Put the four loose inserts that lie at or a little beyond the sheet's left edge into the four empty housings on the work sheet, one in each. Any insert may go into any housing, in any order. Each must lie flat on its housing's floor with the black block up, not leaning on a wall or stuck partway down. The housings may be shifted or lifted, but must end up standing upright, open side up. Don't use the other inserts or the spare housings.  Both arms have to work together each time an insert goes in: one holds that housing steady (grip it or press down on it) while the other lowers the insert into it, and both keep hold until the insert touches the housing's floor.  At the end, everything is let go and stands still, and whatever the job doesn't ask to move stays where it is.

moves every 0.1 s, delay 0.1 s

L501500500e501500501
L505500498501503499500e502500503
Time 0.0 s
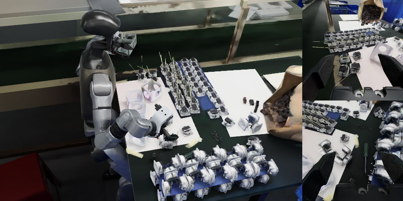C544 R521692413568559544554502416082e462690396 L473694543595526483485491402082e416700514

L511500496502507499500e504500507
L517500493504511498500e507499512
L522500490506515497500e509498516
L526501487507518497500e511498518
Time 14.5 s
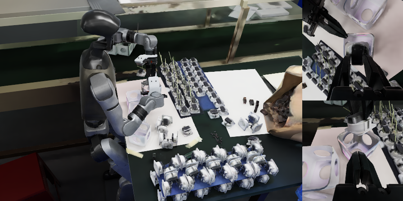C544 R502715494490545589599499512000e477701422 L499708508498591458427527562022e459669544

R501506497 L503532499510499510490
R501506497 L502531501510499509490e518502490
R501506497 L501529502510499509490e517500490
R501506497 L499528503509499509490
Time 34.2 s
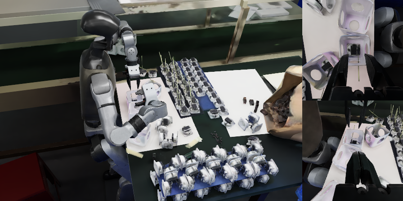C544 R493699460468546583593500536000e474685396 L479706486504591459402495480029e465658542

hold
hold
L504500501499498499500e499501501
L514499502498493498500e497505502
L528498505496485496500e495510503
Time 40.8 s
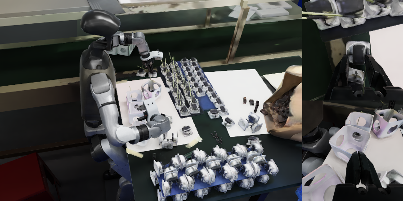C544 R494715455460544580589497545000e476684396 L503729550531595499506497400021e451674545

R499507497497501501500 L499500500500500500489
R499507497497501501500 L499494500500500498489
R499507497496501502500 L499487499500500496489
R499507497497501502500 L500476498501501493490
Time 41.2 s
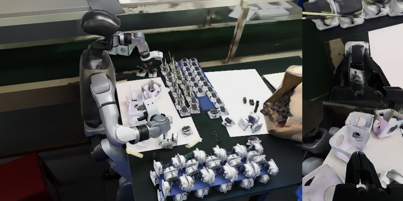C544 R494715455460544580589497545000e476684396 L501729549531595498506496400021e449673546

R499507497497501502500 L506465498503501489490
R499507497497501501500 L517465489503507487490
R499507497497501501500 L523471478503512489490
R499507497496501501500 L527480472503516492490
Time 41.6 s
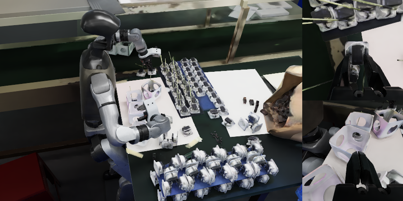C544 R494715455460544581589497545000e476684396 L503721545539592497498498400021e448672546

R499507497496501502500 L527487469504518495490
R499507497496502502500 L519494478504513498490
R499507497496501501500 L518495478505513498490
R499507497497501501500 L521494476505515498490e521494495
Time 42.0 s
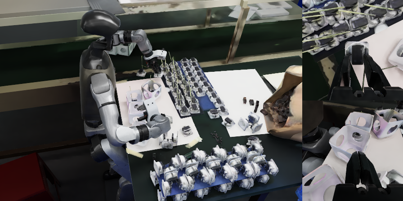C544 R494715455460544581589497545000e476684396 L510719535541591492480500402021e454672545

R499507497497501501500 L520493478504514497490e519492495
R499507497497501502500 L518492479503513497490
R499507497496501502500 L518490476502513497490
R499507497496501502500 L519487479502512496490
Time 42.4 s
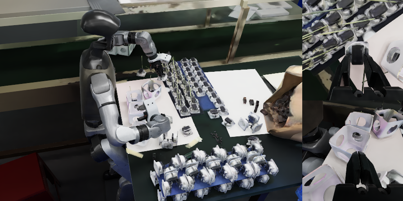C544 R494715455460544581589497545000e476684396 L517716524540590485460503408022e461670543

R499507497497501501500 L514477482502511495490
R499507497497501501500 L511466481501511494490
R499507497497501501500 L510463481500510494490
R499507497496501502500 L507470485499507495490
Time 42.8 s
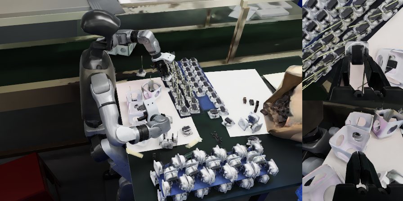C544 R494715455460544581589497545000e476684396 L520708518542589482449506414022e465667541

R499507497496501502500 L504482492499503497490e501486501
R499507497496501502500 L504488496499502497490e500489501
R499507497497501501500 L504492499500500497490
R499507497497501501500 L505494500500500497490
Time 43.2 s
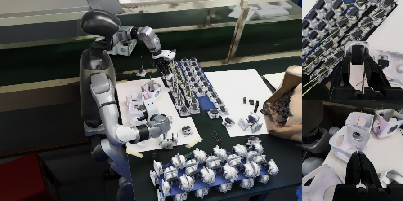C544 R494715455460544580589497545000e476684396 L520706517541589480447506416022e466664541

R499507497497501501500 L506493501500499496490
R499507497496502502500 L505493501499499497490
R499507497496501502500 L505493500499500497490
R499507497497501502500 L504495500
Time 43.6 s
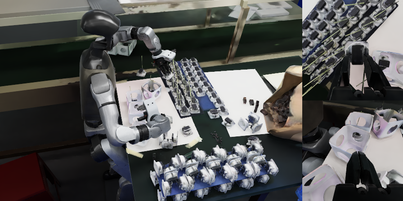C544 R494715455460544580589497545000e476684396 L520705517542588480447506415022e466664541

R499507497497501501500 L503496500
R499507497497501501500 L502498501
R499507497497501501500
R499507497496501502500
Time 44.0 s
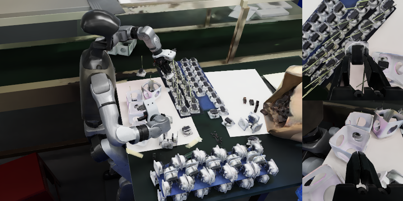C544 R494715455460544581589497545000e476684396 L521704516543588479447506416022e466664541

R499507497496501502500
R499507497496502502500
R499507497497501501500
R499507497497501501500 L498500483499506500490e504501498
R499507497497501501500 L488500440497523500490e515500490
R499507497497501502500 L465501391496545502490e528499479
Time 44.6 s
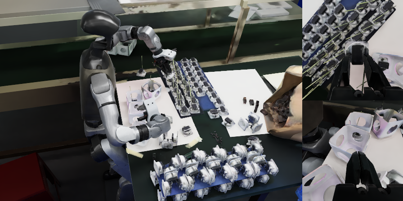C544 R494715456460544581589497545000e476684396 L520703506541587472435507424022e471663538

R499507497496501502500 L430506365497562506490e537495468
R499507497496501502500 L440508411499544506490e525496477
R499507497497501501500 L422512435503543508490e521494476
R499507497497501501500 L416514454505542508490e519493475
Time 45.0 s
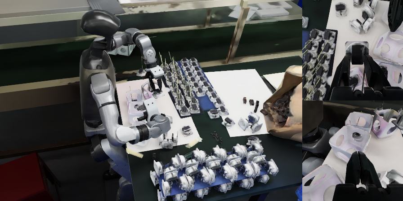C544 R494715456460544581589497545000e476684396 L500704473515588455404503474022e480661530

R499507497497501501500 L418512461505540508490e518492474
R499507497496501502500 L453511488504520507490e508497488
R499507497496501502500 L480507498502507505490
R499507497496501502500 L492504500501502503490
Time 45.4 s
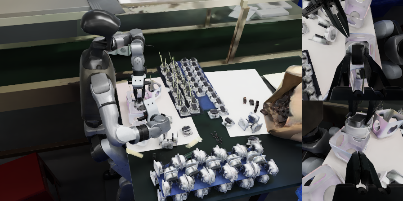C544 R494715456460544581589497545000e476684396 L486706467500590456400499499022e483659526

R499507497497501501500 L494503500
R499507497497501501500 L495503500
R499507497497501501500 L495503500
R499507497496502502500 L496502500
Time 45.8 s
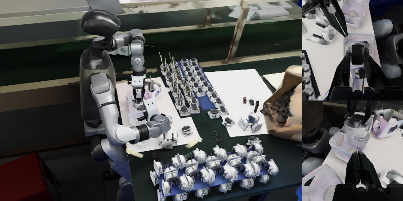C544 R494715456460544580589497545000e476684396 L485706467499590456400498500022e483659526

R499507497496502502500 L497501500
R499507497496501502500 L498501500
R499507497497501501500
R499507497497501501500
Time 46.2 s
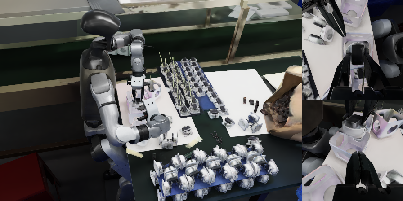C544 R494715456460544581589497545000e476684396 L484707467497590457400497500022e484661524

R499507497497501501500
R499507497496501502500
R499507497496501502500 L500515497503500500490
R499507497497501502500 L499530494506501500490
R499507497497501501500 L501533494507500500490
R499507497497501501500 L505532500507499498490
R499507497497501501500 L505529502506499498490
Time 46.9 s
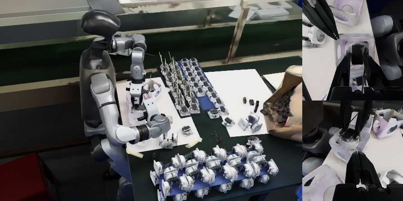C544 R494715456460544581589497545000e476684396 L483716464495592462400495502022e485665520

R499507497496501502500 L504526502505499498490
R499507497496501502500 L504521501504499498490
R499507497496501502500 L503516501503499499490
R499507497497501501500 L503513501
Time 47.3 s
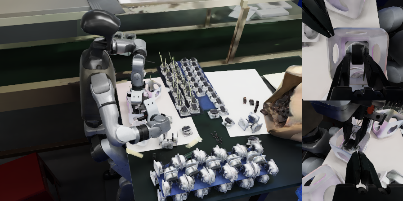C544 R494715456460544581589497545000e476684396 L483724465495594466400495501022e486670518

R499507497497501501500 L503510501502500499490
R499507497497501501500 L502509501
R499507497496501502500 L501508501
R499507497496501502500 L501507501
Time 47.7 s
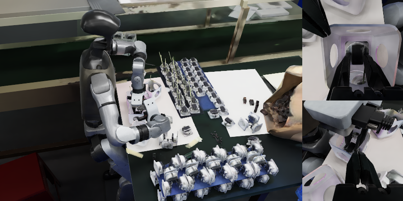C544 R494715456460544581589497545000e476684396 L484727465496595468400496500022e486671517

R499507497497501502500 L501506500
R499507497497501501500 L501506500501500499490
R499507497497501501500 L501506500
R499507497496501501500 L501506500
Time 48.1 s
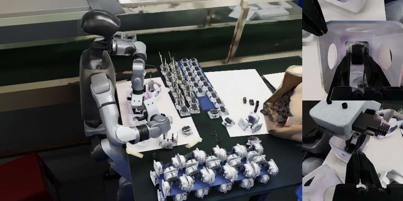C544 R494715456460544581589497545000e476684396 L484728465496595468400496500022e486672517

R499507497496501502500 L501505501
R499507497496501502500 L501505501
R499507497497501501500 L501505501
R499507497497501501500 L501505501
R499507497497501501500 L501505501
R499507496496501502500 L500505501
R499507496496501502500 L501505501
R499507497496501501500 L500504501501500500514
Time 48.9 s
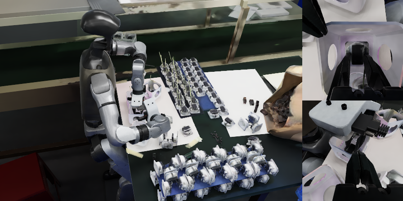C544 R494715456460544581589497545000e476684396 L484728465496595468400496501022e486672517

R499506497497501501500 L500504502501500500508
R499500495496502501500 L500500502
R500494493496503501500 L501496503
R502485486495509501500 L500485503500499500500
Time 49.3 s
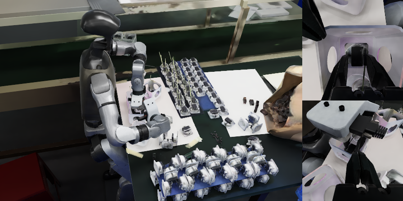C544 R494715454462546580590499544000e475681395 L484728464496595468400496501029e486671517

R504477482496513501500e488464480 L501474502498499500500
R507474479497517499500e484457480 L500465500496500499500
R508476481498517499500 L499464499496501499500
R508480486499514498500 L498470500496501500500
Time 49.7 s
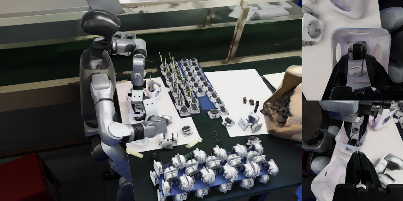C544 R494709446475552582596504526000e470669389 L484719465497594465400497500029e486667519

R510478484498515497500 L499469500495500500500
R511477480498517497500 L499466500495500500500e497473510
R511479482498515496500 L499470500496501500500e497474508
R515477492501511493500 L498478499496501501500
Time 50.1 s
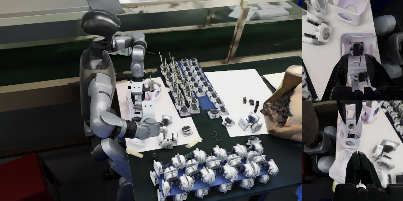C544 R494705437489557581599509506000e466656387 L485708465498592461400498500029e485661521

R516481500502505491500 L497490499
R512488501501502494500 L500494499
R505496501 L500497499
L501497499
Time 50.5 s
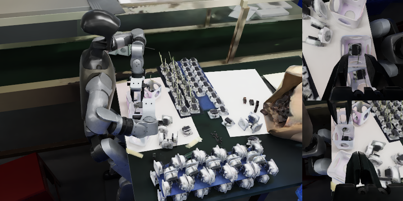C544 R498700437497556583600502502000e464653387 L484706465496591459400496501029e485657522

L502497499
L502498499
hold
hold
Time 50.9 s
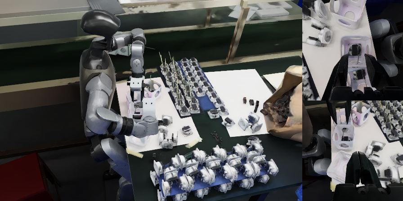C544 R498700437497556583600502502000e464652387 L484706465497591458400497501029e484658523

hold
L502499499499499500500e500500500
L506496495496497500500e499502502
L512492489490494500500e497505506
L520488484484491500500e495510510
L529483482480489499500e493514513
L538477482476488497500e491516514
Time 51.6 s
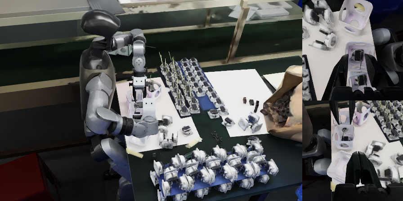C544 R498700437497556583600502502000e464652387 L490702460501582442401495491029e482661526

L547472487473487495500e488517516
L554469497473486491500e485518519
L559467508474485488500e482519519
L559468522477486484500e479519519
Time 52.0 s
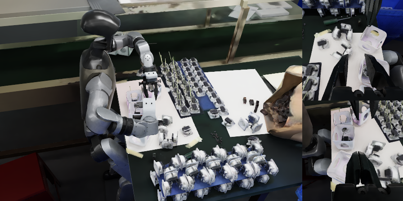C544 R498700437497556583600502502000e464652387 L508694460519560422403498474029e476668532

L557471536481487480500e476518520
L551477549488489477500e473516520
L541485559496491475500e471513518
L530494567504493475500e469510517
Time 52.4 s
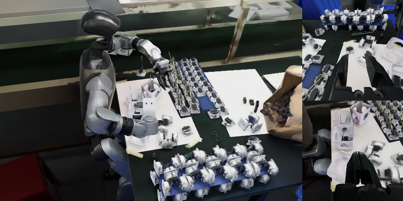C544 R498700437497556583600502502000e464652387 L523690479543543420410515460029e467673539

L517505572513496477500e468508516
L504515572521500481500e468504514
L491524573528503486500e469501512
L480532573533506492500e469498511
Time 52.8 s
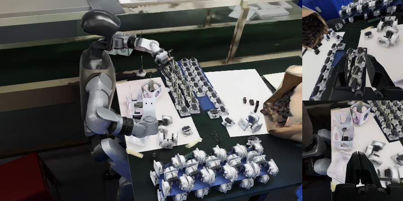C544 R498700437497556583600502502000e464652387 L523699504551553432414539466029e455675543

L470537573536508498500e471495509
L462539572537509504500e473493508
L454538571537510510500e475491506
L450533569536511514500e479490505
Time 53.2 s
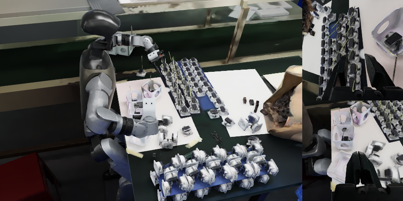C544 R498700437497556583600502502000e464652387 L510711526542578453410542490029e447674546

L448527566534510517500e482489504
L449521560530509518500e484489503
L452515553526508518500e487490502
L459509544521507516500e490491501
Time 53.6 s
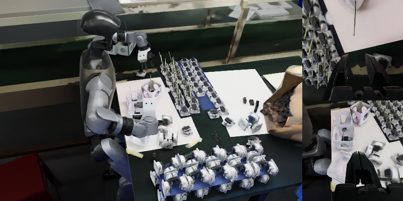C544 R498700437497556583600502502000e464652387 L493719546518596481403521512029e441671547

L467505534516505513500e492493501
L478502522511503508500e494495501
L488500512506501504500e496497500
L495499506503500502500
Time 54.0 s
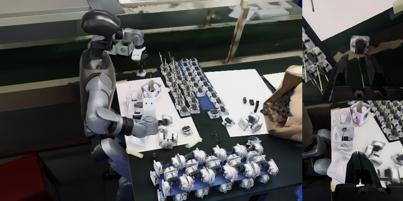C544 R498700437497556583600502502000e464652387 L485720554507600494402508518029e439669547

L497499503
L497500502
L497500502
L497500502
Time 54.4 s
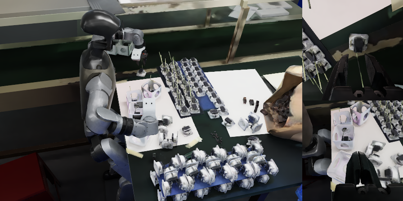C544 R498700437497556583600502502000e464652387 L485720555506600495402507518029e439669547

L497500501
L498500501
hold
hold
